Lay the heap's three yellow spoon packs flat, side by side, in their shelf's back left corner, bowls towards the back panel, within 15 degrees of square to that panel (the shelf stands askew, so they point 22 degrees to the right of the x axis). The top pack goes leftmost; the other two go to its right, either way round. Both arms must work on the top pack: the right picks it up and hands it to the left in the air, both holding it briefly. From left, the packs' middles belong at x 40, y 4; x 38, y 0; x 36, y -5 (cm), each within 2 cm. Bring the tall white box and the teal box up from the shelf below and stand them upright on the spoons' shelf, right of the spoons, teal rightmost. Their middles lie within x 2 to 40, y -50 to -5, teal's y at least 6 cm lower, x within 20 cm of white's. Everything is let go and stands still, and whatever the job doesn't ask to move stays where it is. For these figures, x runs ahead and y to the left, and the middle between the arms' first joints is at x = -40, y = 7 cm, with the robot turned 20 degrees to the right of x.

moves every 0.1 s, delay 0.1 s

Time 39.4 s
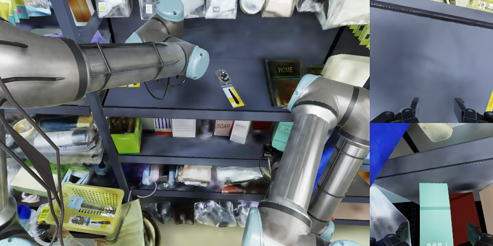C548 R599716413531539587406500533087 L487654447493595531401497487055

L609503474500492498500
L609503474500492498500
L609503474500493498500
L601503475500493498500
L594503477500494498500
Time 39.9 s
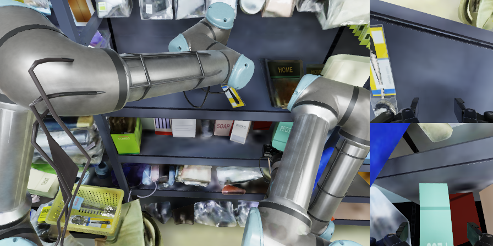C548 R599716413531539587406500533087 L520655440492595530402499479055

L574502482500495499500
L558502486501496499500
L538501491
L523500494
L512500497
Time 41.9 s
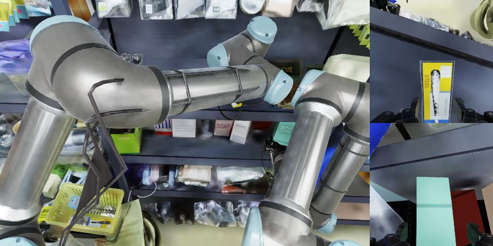C548 R602716422527540588405499530087 L544662434492595530404500474055

R510498534 L499506501
R509499530 L499503501
R506499521 L499502501
R504499514
R502499508
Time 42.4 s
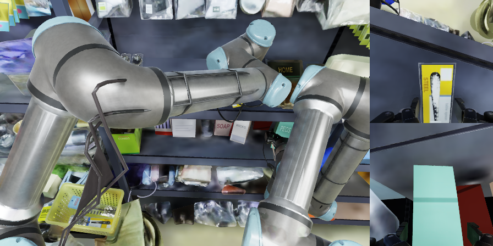C548 R605716432527540588404500529087 L543664434492595530404500474055

R501499504
R501499502
hold
hold
hold
R500499500500500499460 L500499500500500500460
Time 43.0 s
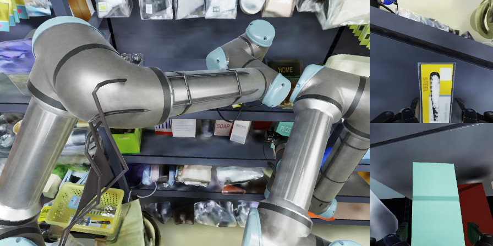C548 R606716433527539588404500529087 L543664435492595530404500474055

R500499500500500500460 L500498500500500500460
R500500500500500500460 L500498500500500500460
hold
R499500500500500500460 L500499500500500500460
R499500500500500500460 L501499500500500500460
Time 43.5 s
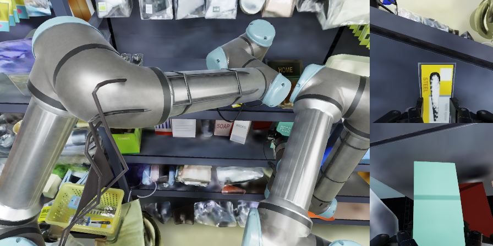C548 R606715433527539588404500529067 L543664435492595529404500474042

R499500500500500500460 L501499500500500500460
R499500500500500500460 L500492500
L500486500
R499495496 L493470501
R498489492 L487456503
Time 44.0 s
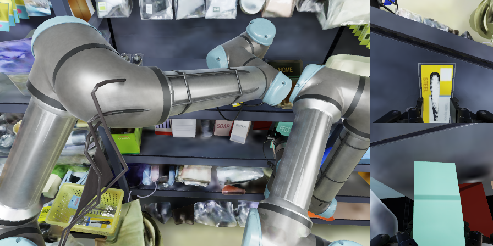C548 R605715433527539588404500529067 L543663435492595529404500474042

R493487474 L461460509500503501490
R488487457 L437469516500506501490
R482490439 L416482521500508502490
R477492427 L401493524500509502490
R465496419500507500490 L394498525500510502490
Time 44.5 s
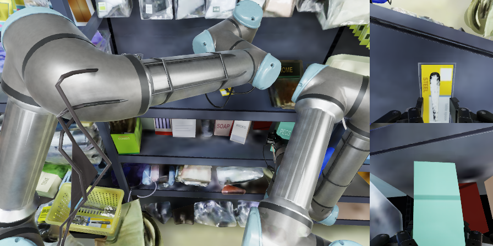C548 R603712424527539588404500529067 L530653438492595530403499478042

R456496416499512500490 L391501526500510502490
R442495417499522500490 L389503526500510502490
R431495418499529500490 L389503526500510502490
R425483423499533500490 L389504526500510502490
R422472426499534500490 L390504526500510502490
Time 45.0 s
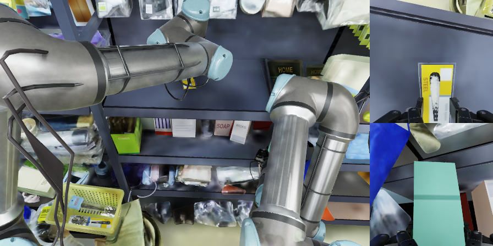C548 R588712401540541582410500544067 L498652446493595530401497488042

R431444442500528499490 L399509529500509502490
R440420457501521498490 L407514532500508501490
R452400472502513497490 L427523534500505501490
R461390484502507498490 L444530535500503501490
R467387491501503499490 L464532527
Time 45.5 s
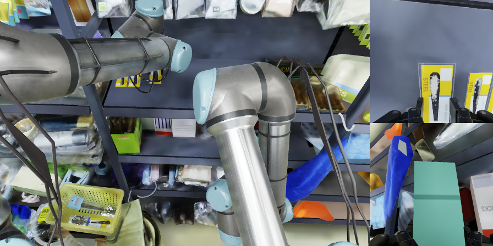C548 R569696386560542569425500566067 L469655455495595531400496496042

R471386495 L478530519
R473386496 L488522511
R474386497 L494515506
R475386500 L497509503
R475386504500499499490 L498506501
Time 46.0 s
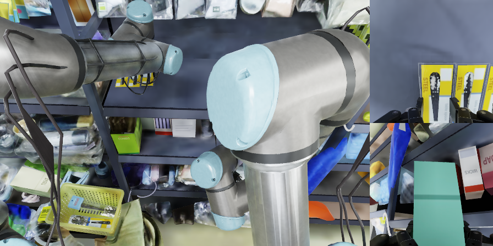C548 R559662385561541568426500567067 L462662461494595531400495497042

R480405530501494499490 L499505500
R486424554501489499490 L499504500
R493453579501485499490 L499503500
R499475597501482499490 L499503499
R503490606501480499490 L500502499
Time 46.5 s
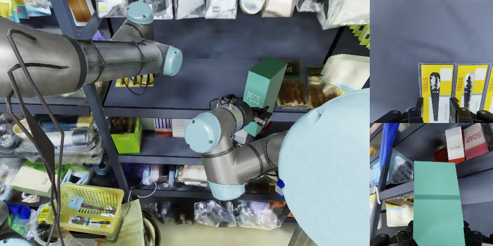C548 R553636396556541572421500561067 L462663461494595531400495497042

R506500610501479499490 L500501500
R507507596501482499490
R507511582501485499490
R505514556501489499490
R504517536501493500490
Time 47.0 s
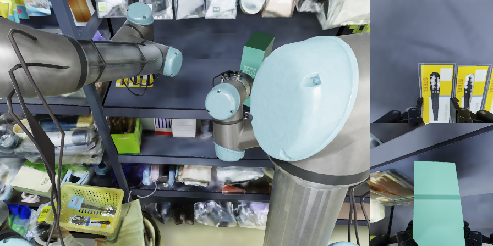C548 R554636425541540582411500545067 L462664461494595531400495497042

R503514520501496500490
R502510510
R501506505
R501503503
R501501502
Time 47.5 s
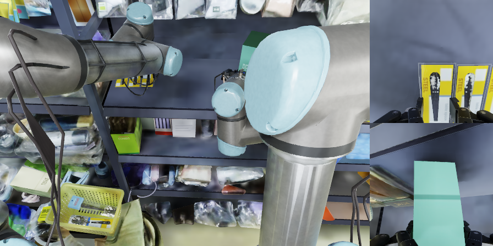C548 R555639432537539584409500541067 L462663461494595531400495497042

hold
hold
hold
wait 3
R500500499500500500521 L500500499500500500514
R500500499500500500521 L500499499500500500514
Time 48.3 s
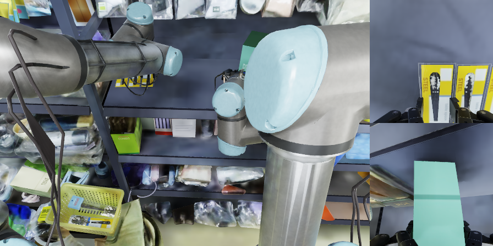C548 R555640433537539584409500540067 L462663461494595531400495497042

R500500499500500500521 L500500499500500500514
R500500499500500500521 L500500499500500500514
R497500494500500500519 L501494497500500499510
R495500488 L501488494
R487500472 L501474486
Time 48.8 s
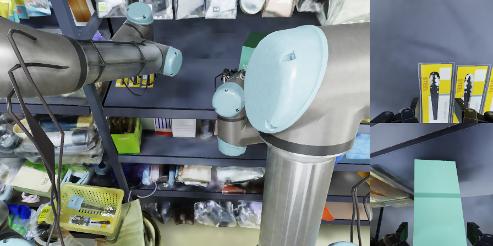C548 R555640432537539584409500541087 L462663461494595531400495497056

R481500458 L501461478
R477504441499501500500 L496452468500501499500
R475507428498502501500 L492447460500501498500
R479517417496503502500 L487446456500501497500
R484526410494504503500 L484448453500501496500
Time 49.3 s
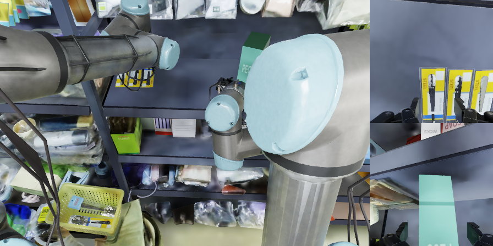C548 R550640419538540584409500541087 L461652454496595531400496498055

R488547417494504503500 L485457460500501496500
R491564427494504502500 L487465467500501497500
R493581448496503501500 L490477478
R494594466497502501500 L493486486
R494602481499501500500 L496493493
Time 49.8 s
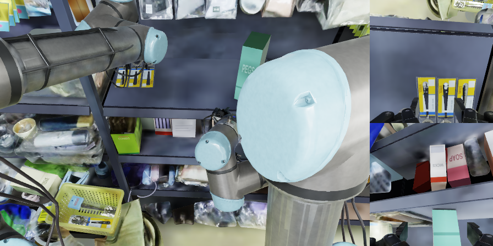C548 R546655396540545580411500545087 L457639443499595531400500499055

R494606491 L498497496
R495608498501500499500 L499499498
R496609503
R502603519503499498500
R509598533504499498500
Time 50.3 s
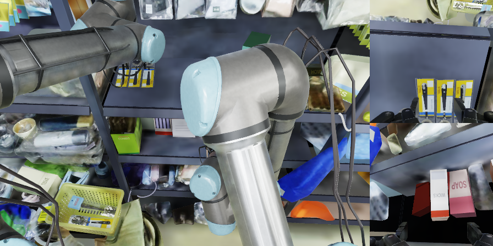C548 R544686394541545580411500545087 L457638441500595531400500499055

R519580553506499497500
R527565569507499497500
R530548575507499497500
R531536576507499496500
R526526562505499497500
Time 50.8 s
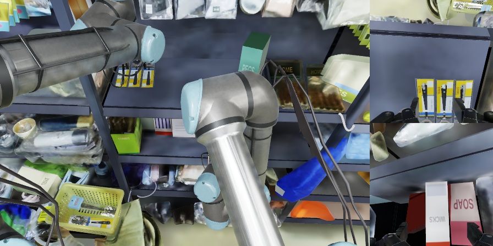C548 R549708410541539582410500544087 L457638441500595531400500499055

R521518549504499497500
R514512532503500498500
R508508519
R504505510
R502504505
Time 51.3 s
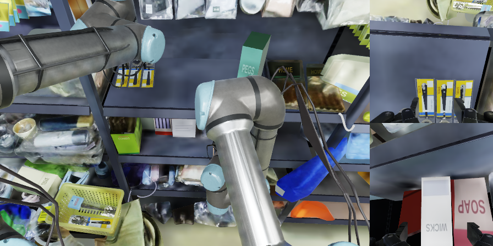C548 R555713424541534584410500544087 L457638441500595531400500499055

R501503502
R501502501
hold
hold
hold
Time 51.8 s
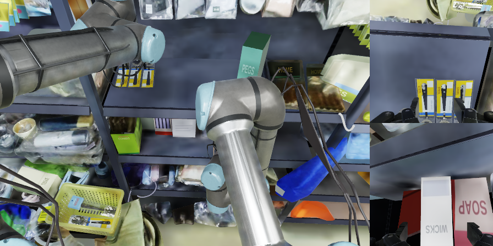C548 R555714425542534584410500544087 L457638441500595531400500499055

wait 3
R502500504499499500500
R505500509499498501500
R511499521499496501500
R516498532500494501500
R518497538500495500500
R518497540500496500500
R516498535
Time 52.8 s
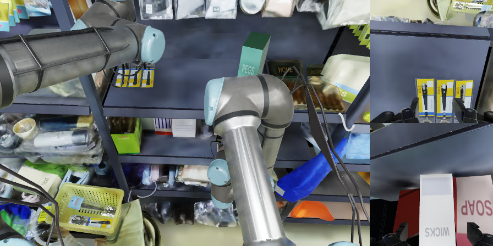C548 R558714431538535586409500541087 L457638441500595531400500499055

R513498531
R509498522
R506498514
R503498508
R502498505
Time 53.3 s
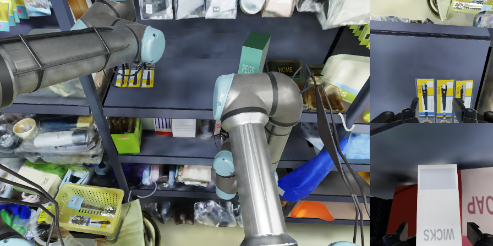C548 R562715439537535586408500539087 L457638441500595531400500499055

R501498503
R500498502
R500498502
R500498501
hold
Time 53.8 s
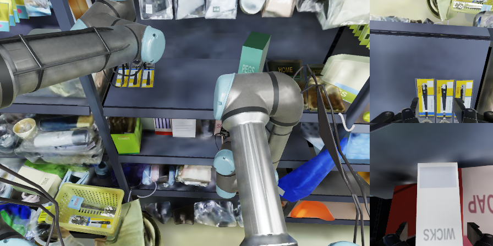C548 R562714440537535586408500539087 L457638441500595531400500499055

hold
hold
hold
hold
R500501499500500500460
R500501499500500500460
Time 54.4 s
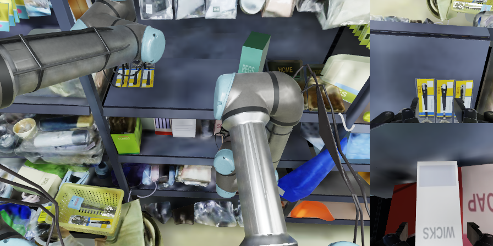C548 R562714440537535586408500539087 L457638441500595531400500499055

R500501499500500500460
hold
R500501500500500500460
R500501500500500500460
R500501500500500500460
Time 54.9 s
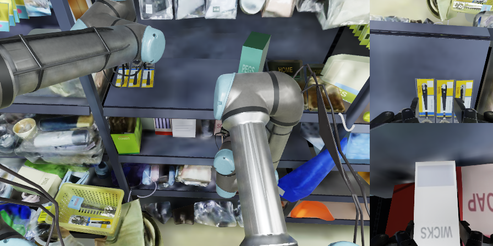C548 R562714440537535586408500539068 L457638441500595531400500499055

R500501500500500500460
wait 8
R498496497
R497490493
R490488477
R483486461
R475487445
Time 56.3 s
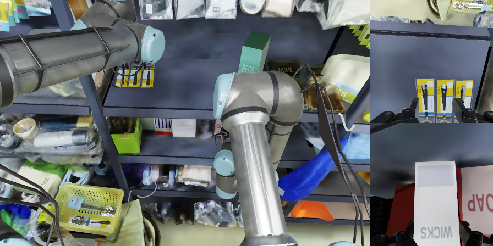C548 R562713438537535586408500539068 L457638441500595531400500499055

R470489434
R464491424
R460492418500501501490
R454494413498502501490
R450495409497503502490
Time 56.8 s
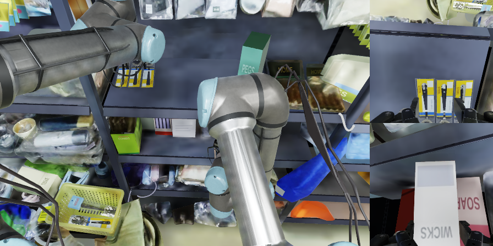C548 R552710418537535586408500539068 L457638441500595531400500499055

R446493407496503502490
R444490406496504502490
R446470417497504502490
R448452428498503501490
R457428450
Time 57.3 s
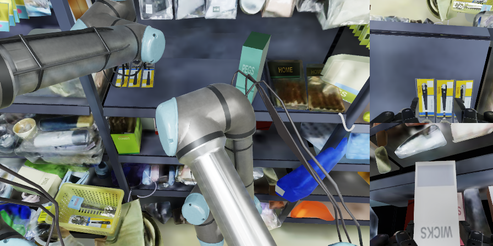C548 R536708391539540583410500543068 L457638441500595531400500499055

R465410469
R472399483
R476392492
R479389497
R480388499
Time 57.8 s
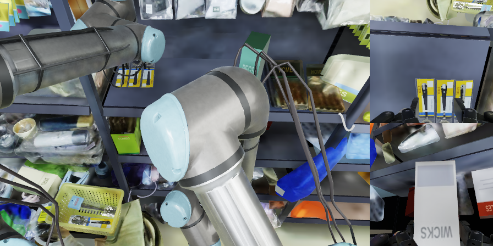C548 R525683382540541582410500544068 L457638441500595531400500499055

R481387500
R481386501
R482388508
R482389515
R488413540502499500490
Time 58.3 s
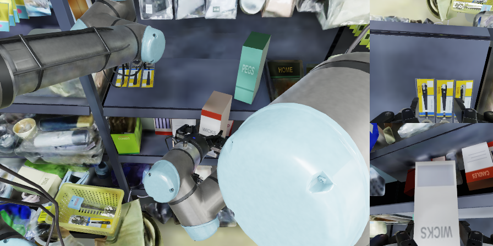C548 R519650383540541582410501544068 L457638441500595531400500499055

R493435563
R499462584503498499490
R503482598504498499490
R506496603505498498490
R507503604505498498490
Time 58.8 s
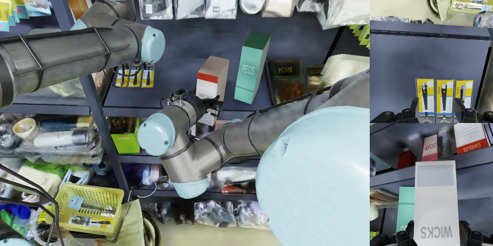C548 R516633402539539583410500543068 L457638441500595531400500499055

R507509590504498498490
R506512575504499499490
R505515551
R503516532
R502512517
